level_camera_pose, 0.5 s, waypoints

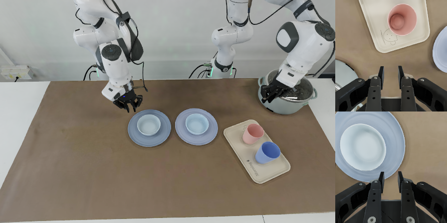R -169 763 538, 6 100 0, -99 6 -9, 28. L 459 673 534, -9 100 -1, -99 -9 -10, 27. Camera 892, 1 82 57, 100 -1 0
R458691385506600500401506491028 L615668383491600499401491490027

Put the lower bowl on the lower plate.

R453682395509600501401509490028 L615668383491600500401491490028
